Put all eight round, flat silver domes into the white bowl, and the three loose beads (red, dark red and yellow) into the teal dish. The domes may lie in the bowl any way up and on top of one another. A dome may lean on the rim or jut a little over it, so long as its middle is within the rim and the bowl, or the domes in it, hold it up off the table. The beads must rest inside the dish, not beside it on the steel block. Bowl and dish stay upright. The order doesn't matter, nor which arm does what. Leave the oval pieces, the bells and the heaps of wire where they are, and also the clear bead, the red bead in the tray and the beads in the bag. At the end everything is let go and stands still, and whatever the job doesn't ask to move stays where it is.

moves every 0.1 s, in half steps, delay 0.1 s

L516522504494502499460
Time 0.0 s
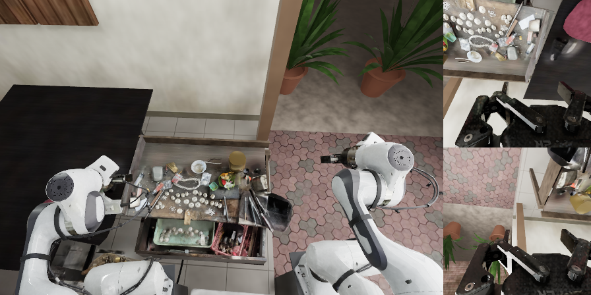C557 R604713365493587549400498491088e600672214 L393714346496588548400500493088e414672199

L533542508488506501460
L547556513488506501460
L546552517492504501460
L545554513492504499469
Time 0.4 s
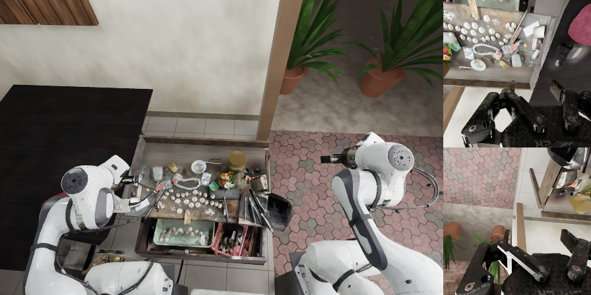C557 R604713365493587549400498491088e600672214 L400723348497591541400499496062e413668202

L527532509496502500478
L527530509496502500487
L535542508494502501500
L549560512490504501500
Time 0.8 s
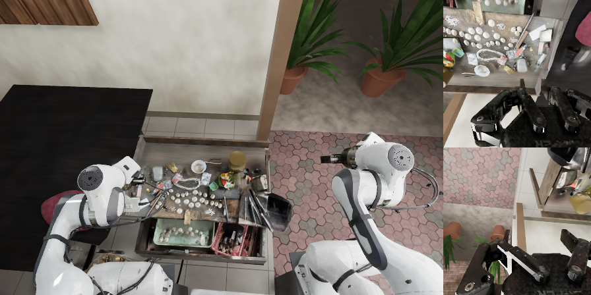C557 R604713365493587549400498491088e600672214 L406731349498593537400499499035e412665206

L532538516
L529534511496502500500
L535542508494504499500
L549560512492504499500
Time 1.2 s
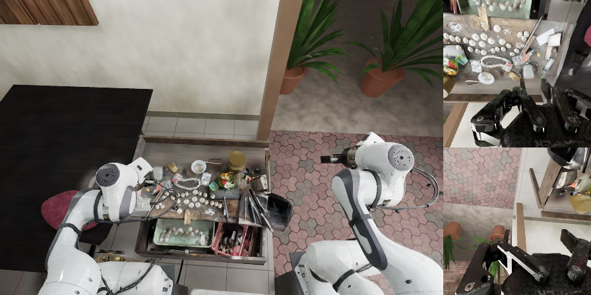C557 R604713365493587549400498491088e600672214 L414741351499595532400498501035e411660213

L533538514
L531534512494502499500
L537542508492504499500
L549558514490504501500
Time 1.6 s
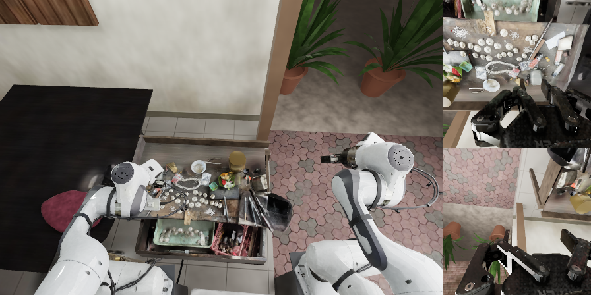C557 R604713365493587549400498491088e600672214 L421750353500596528400499504035e410654221

L533538514
L529534511496502500500
L535542508494504499500
L549560514490506499500
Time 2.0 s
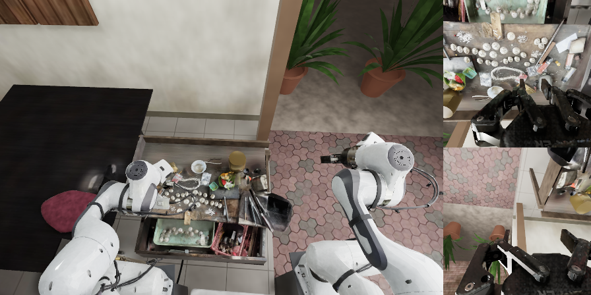C557 R604713365493587549400498491088e600672214 L428759354500597523400498506035e411649233

L535538514494502499500
L531532513496502500500
L535542508494504501500
L549562512492504499500
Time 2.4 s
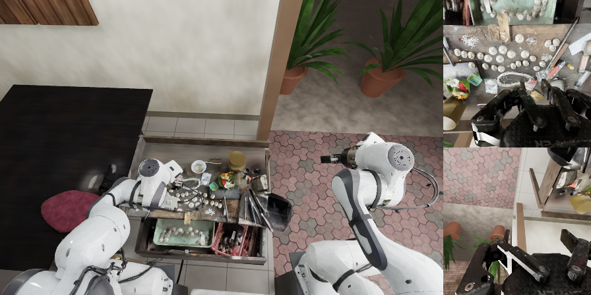C557 R604713365493587549400498491088e600672214 L436768356500598518400498509035e413646246

L533540514
L527536511494502499500
L530544505492504501500
L543566511490504501500
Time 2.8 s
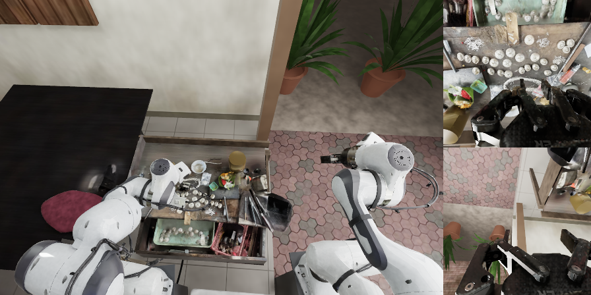C557 R604713365493587549400498491088e600672214 L442778358501599513401499511035e416644259

L529544513
L519536508496502500500
L518536504494504499500
L523548507494504501500
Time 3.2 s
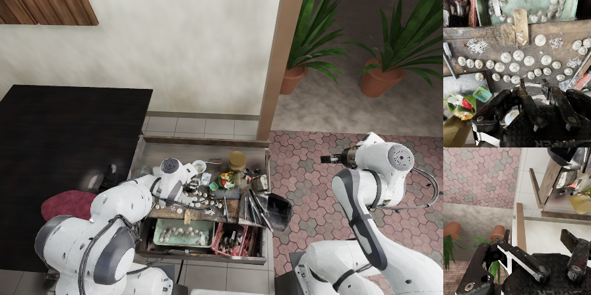C557 R604713365493587549400498491088e600672214 L448787359501600508401500513035e419646272

L523540511496502500500
L513524506
L510518503496502500500
L510518503494504499500
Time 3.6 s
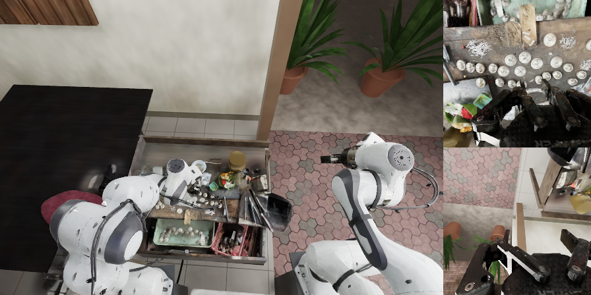C557 R604713365493587549400498491088e600672214 L451795360501600505401500515035e421648282

L510516503494504499500
L508514501
L508514501496502500500
L508516503
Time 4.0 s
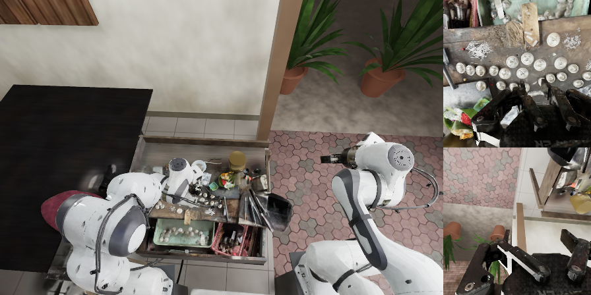C557 R604713365493587549400498491088e600672214 L452798360501600502401501517035e422649286

L508514503496502502500
L504508500
hold
hold
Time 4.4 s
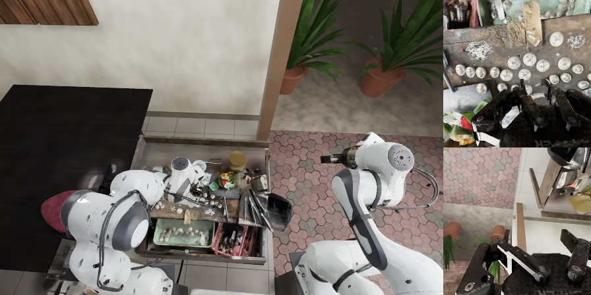C557 R604713365493587549400498491088e600672214 L453800361500600500402500518035e423650289

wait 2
L506510499
L510516497
L510514499
L506512501
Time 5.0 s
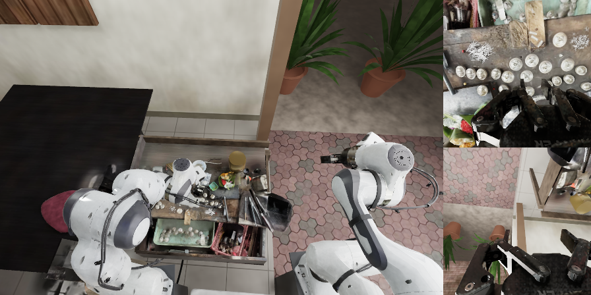C557 R604713365493587549400498491088e600672214 L455802360500600499402500518035e424651290

L502510500500502498500
L504514500
L506516501
L506514501
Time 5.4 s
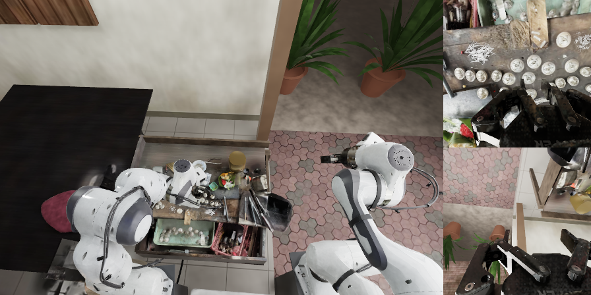C557 R604713365493587549400498491088e600672214 L455805360501600499402501519035e424652293

L504510500
L502504500
hold
hold
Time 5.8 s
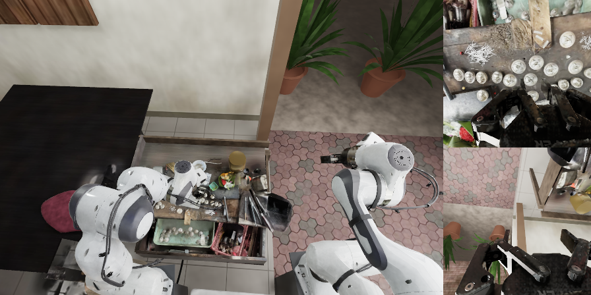C557 R604713365493587549400498491088e600672214 L456806360501600499402501519035e425653295

hold
L500508500
L500514500
L500518500
L502514500
L502508502
L502508500
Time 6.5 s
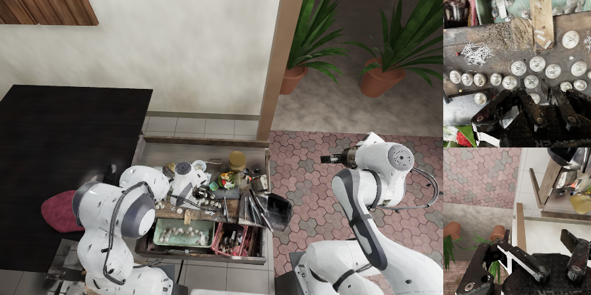C557 R604713365493587549400498491088e600672214 L456809360501600499402501519035e425654297

L500508502
L500508500
L500506502
L502504500
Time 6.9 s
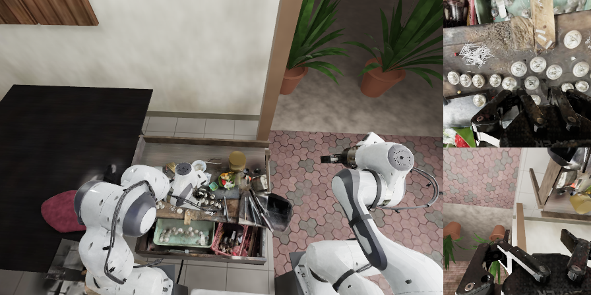C557 R604713365493587549400498491088e600672214 L456810360501600499402501519035e425655298

L502504500
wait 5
L500502502
hold
hold
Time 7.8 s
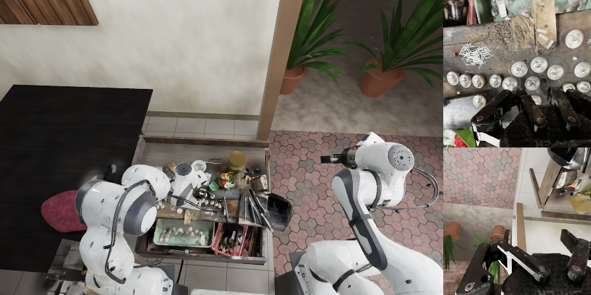C557 R604713365493587549400498491088e600672214 L456811360501600499402501519035e426655299

hold
hold
hold
L500502500
L500504500
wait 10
L500500500500502500495
L500500500500500500495
hold
L500500498
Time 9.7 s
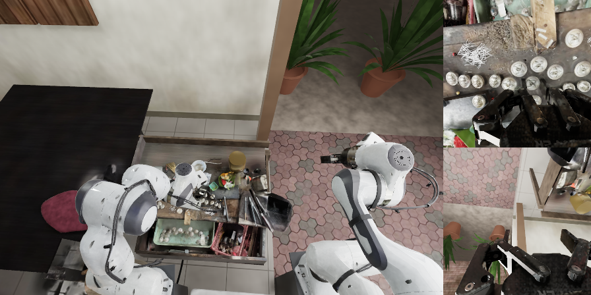C557 R604713365493587549400498491088e600672214 L456811360501600499402501519030e426655299

hold
hold
L500500498500500500492
L500500498500502500492
L500500498500502500494
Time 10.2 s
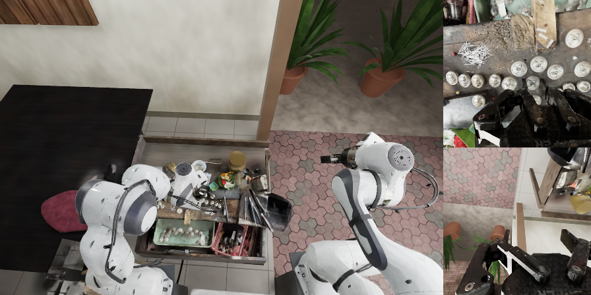C557 R604713365493587549400498491088e600672214 L456811360501600499402501519028e426655299

L498500498500500500495
L498500498500500500495
L498500498500500500495
hold
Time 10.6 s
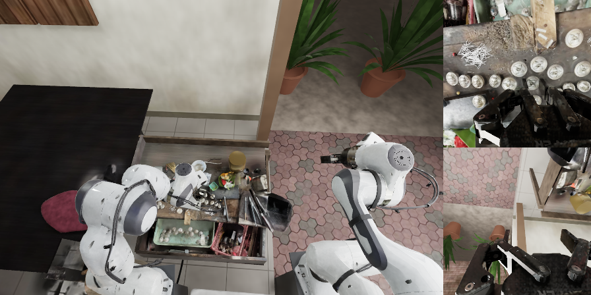C557 R604713365493587549400498491088e600672214 L456811360501600500402501519027e426655298

hold
L500488500
L500474500
L502452522500508500490
L504440541500514500490
L505462563500514500490
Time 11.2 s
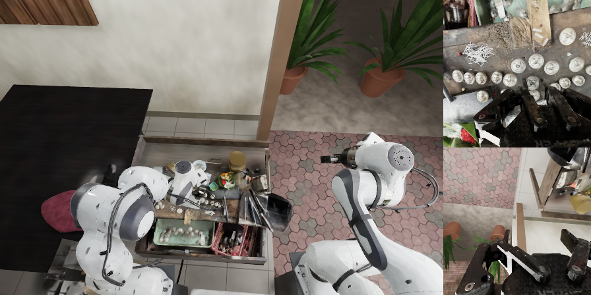C557 R604713365493587549400498491088e600672214 L456805362501600500403501523027e425653296

L506488571500514500490
L508502573500512500490
L506500575500512502490
L506492575500512502490
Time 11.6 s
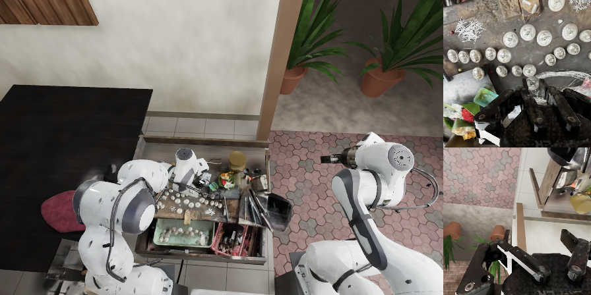C557 R604713365493587549400498491088e600672214 L457803375501600499405501532027e424656300

L506496575500512500490
L503500577500512500490
L504500575500512500490
L506496571500510500490
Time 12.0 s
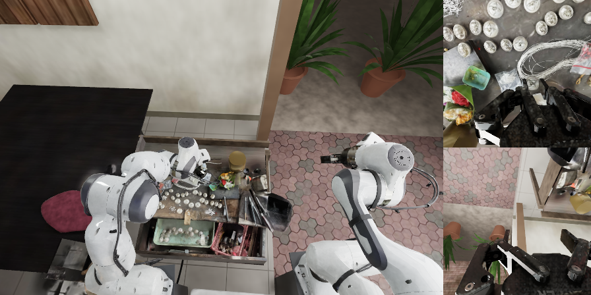C557 R604713365493587549400498491088e600672214 L458802389501600499409501540027e425661307

L503496545500506500490
L502500536500506500490
L504502537502508500490
L503504545500508500490
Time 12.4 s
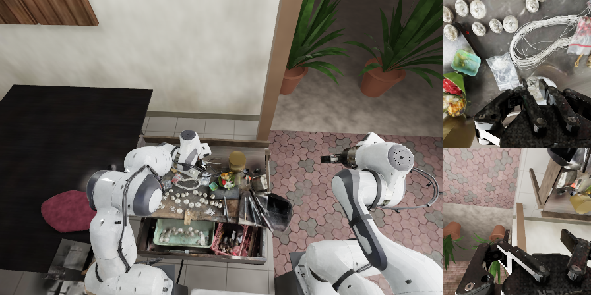C557 R604713365493587549400498491088e600672214 L459803398501600499411501545027e425665313

L500504536500508502490
L501500528500506502490
L502502518502506500490
L500508514500508500490
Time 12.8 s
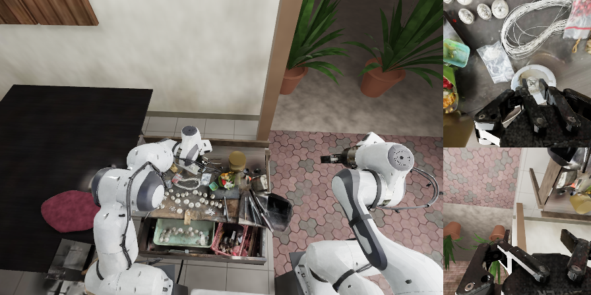C557 R604713365493587549400498491088e600672214 L459804404500600499413501550027e425669317

L501510512502508500490
L500508516502508500490
L501506512502506500490
L499504510500502500514
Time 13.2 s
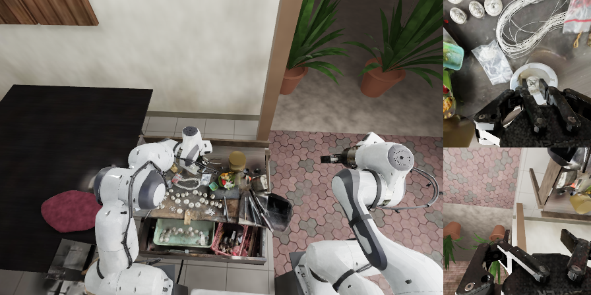C557 R604713365493587549400498491088e600672214 L459807405500600499416501554027e425670318

L499502508500502500508
L501498508502502500508
L499496506
L499496506
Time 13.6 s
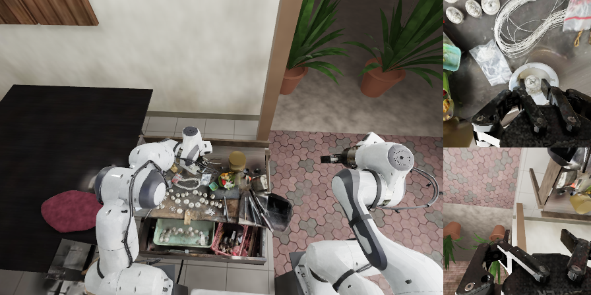C557 R604713365493587549400498491088e600672214 L459808406500600499417501555035e425671319

L500496504
L499496506
L500496504
hold
hold
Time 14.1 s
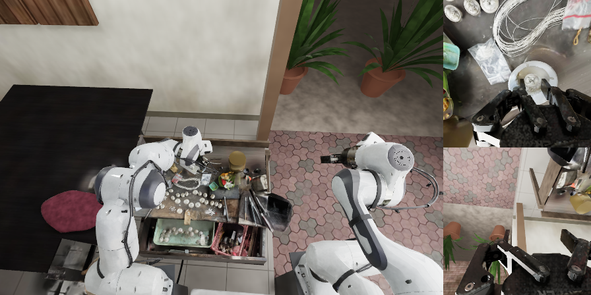C557 R604713365493587549400498491088e600672214 L459807406500600500417500556035e425671319

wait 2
L498488496498506500500
L499476494498512500500
L500472466500514500500
L501478440500514500500
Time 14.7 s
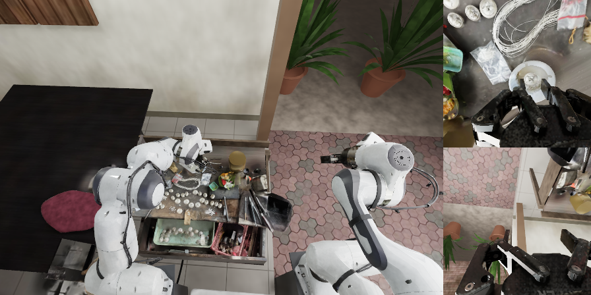C557 R604713365493587549400498491088e600672214 L459804405500600499420501560035e424669318

L501492452500510498500
L499496458502508498500
L500504448500508498500
L502502424500510500500
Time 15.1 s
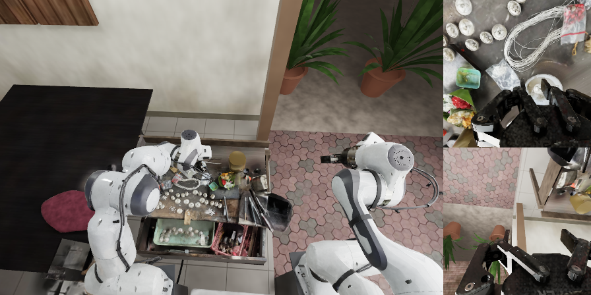C557 R604713365493587549400498491088e600672214 L459802395500600499425501566035e423664311

L501496456
L498498462502506498500
L502502448500508498500
L503502422500508498500
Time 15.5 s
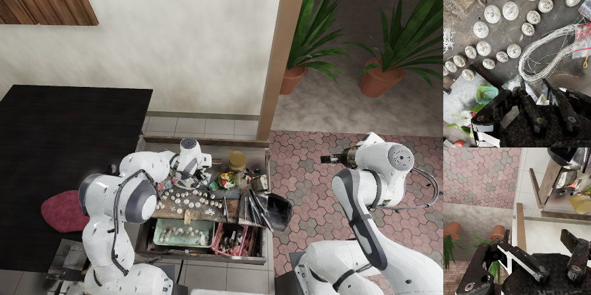C557 R604713365493587549400498491088e600672214 L459802383500600499429501570035e423659306

L501496452
L501498458502506500500
L500502448500510500500
L502500426500510498500
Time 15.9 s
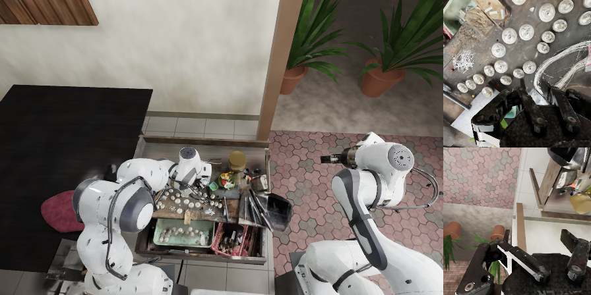C557 R604713365493587549400498491088e600672214 L459802371500600499433501574035e423655299

L501496454
L500502464502506498500
L502506466500508500500
L501506456500506500500
